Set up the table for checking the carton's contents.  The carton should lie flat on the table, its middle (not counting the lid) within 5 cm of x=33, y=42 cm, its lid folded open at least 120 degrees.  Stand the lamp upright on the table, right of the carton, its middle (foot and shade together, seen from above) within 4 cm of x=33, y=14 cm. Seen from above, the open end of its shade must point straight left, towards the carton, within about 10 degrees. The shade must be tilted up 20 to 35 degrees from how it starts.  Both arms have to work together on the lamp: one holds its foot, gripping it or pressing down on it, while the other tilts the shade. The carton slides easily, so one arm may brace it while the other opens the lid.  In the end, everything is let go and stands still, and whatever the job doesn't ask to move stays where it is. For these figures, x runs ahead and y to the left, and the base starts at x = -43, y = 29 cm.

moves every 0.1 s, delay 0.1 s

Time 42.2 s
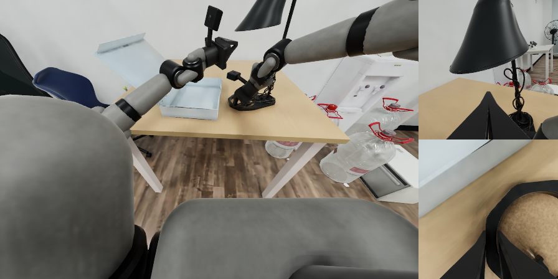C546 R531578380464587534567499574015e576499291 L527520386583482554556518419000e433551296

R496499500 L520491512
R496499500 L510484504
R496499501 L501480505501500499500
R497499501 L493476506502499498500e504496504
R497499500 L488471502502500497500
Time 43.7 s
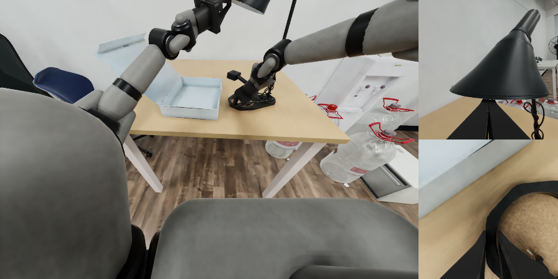C546 R531578380464586535568499574015e576499291 L519494395579469553560516421000e438546301

R497499499 L503489494
R497499499 L504491494
R497499499 L503491494
R497499499 L503491494
R497499499 L503491494
R497499499 L503491494
R497499499 L503491494
R498499499 L503492495
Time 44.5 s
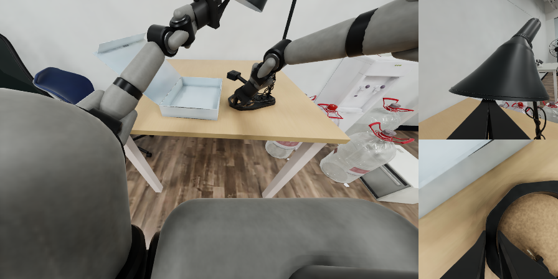C546 R531578380464586535568499574015e576500291 L518492395578468553560516422000e439547302

R498497499500500500531 L498500492
R498495499500500500531 L493509489
R499493499500500500525 L486516489
R504492500500501500506 L480521494
R505480499 L474519495497498500500
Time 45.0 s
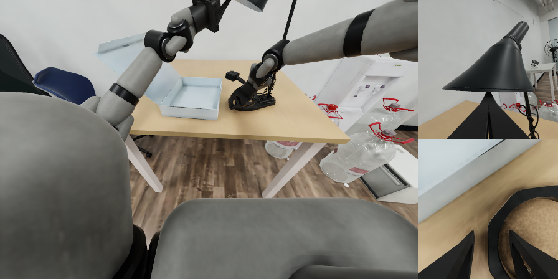C546 R530578380463586534567499574043e575499291 L517494389580466550558519421000e435550299

R505467498 L471514491498498500500
R508463491 L470508489
R513470485 L474508491
R514480484 L479509495
R515486486 L482506497
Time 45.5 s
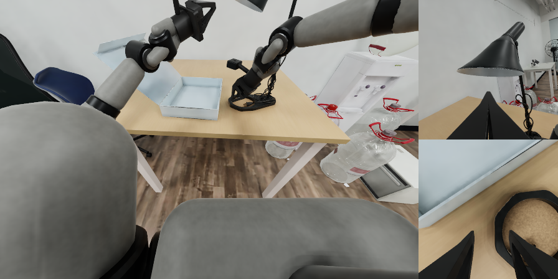C546 R530566376462586535566499575043e577493285 L506498382579466550558519421000e426553291

R514489487 L485506498e493505491
R512490489 L487505499e495505493
R511491491 L490506500
R510493492 L491508502497499500500
R511494493 L491506502
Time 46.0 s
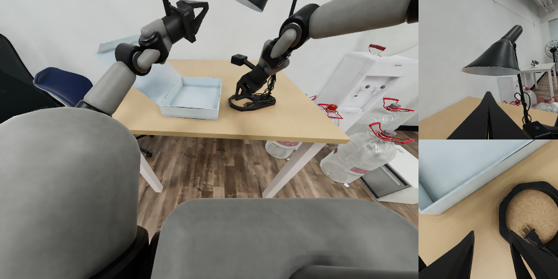C546 R532562370462586535566499575043e579490279 L501498379579465550558519421000e423554287

R510494494 L492506501
R509494493 L492505501
R509494493 L492505502
R509495496 L493505503
R508497498 L495505504
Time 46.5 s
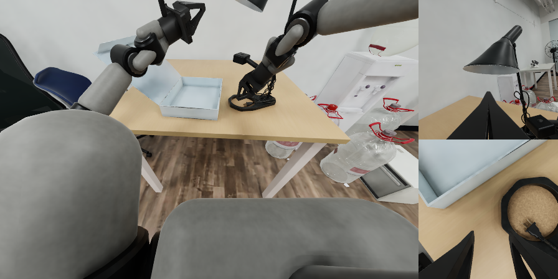C546 R533560368462586535567499575043e581489277 L499498378579465550558518421000e422554285

R507498498 L496504504
R507498498 L496504503
R507498499 L496504503
R507498499 L496503504
R507498499 L496503504
R507498499 L496503504
R507498499 L496503504
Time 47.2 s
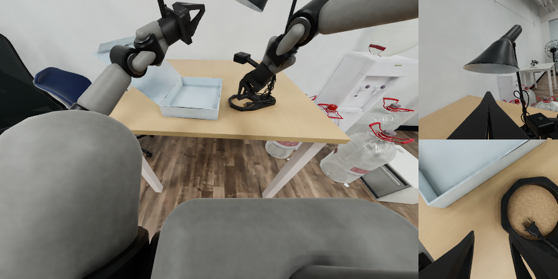C546 R533560367462586535567499575043e581489276 L499499378579465550558518421000e421554285

R505498500 L496503504
R503498500 L496503504
R502499500 L496503504
R502499500 L497502503
R502498500 L498500502
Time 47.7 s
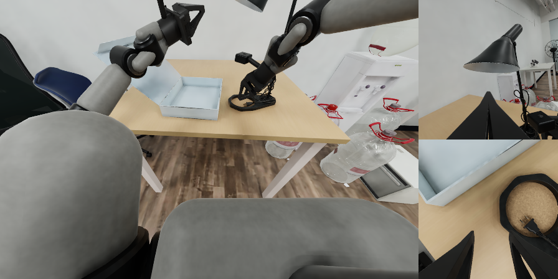C546 R534560367463586535567499574043e581488276 L499499378579466551558518421000e421554285

R502498500 L499500502
R501499500 L499500502
L499500502
hold
hold
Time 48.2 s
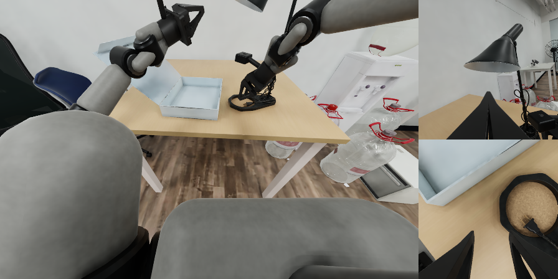C546 R535560367463586535567499574043e581488276 L498499378579466551559518421000e421554285

hold
hold
hold
hold
hold
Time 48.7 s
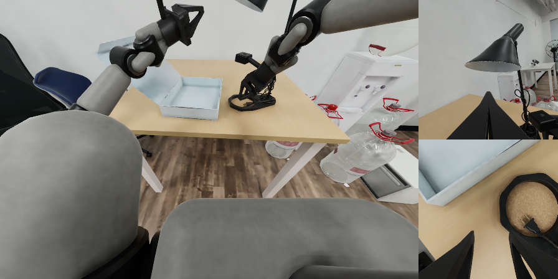C546 R535560367463586535567499574043e581488276 L498500379579466551559518421000e421554285

hold
hold
hold
hold
hold
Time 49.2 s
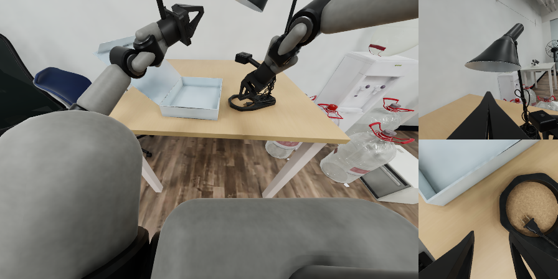C546 R535560367463586535567499574043e581488276 L498500379579466551559518421000e421554285

done
